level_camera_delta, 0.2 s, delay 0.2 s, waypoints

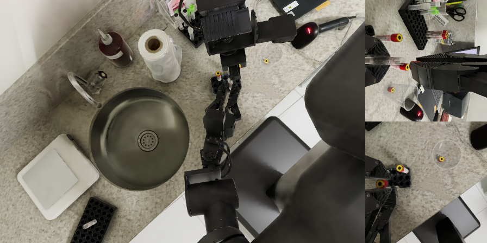R 50 714 247, 10 100 -2, 12 -3 -99, 15. L 43 784 228, 25 34 91, 97 -11 -22, 12. Camera 873, -13 98 15, 99 13 0

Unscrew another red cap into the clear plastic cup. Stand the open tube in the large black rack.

R507499506500501500485 L497498493500499500488
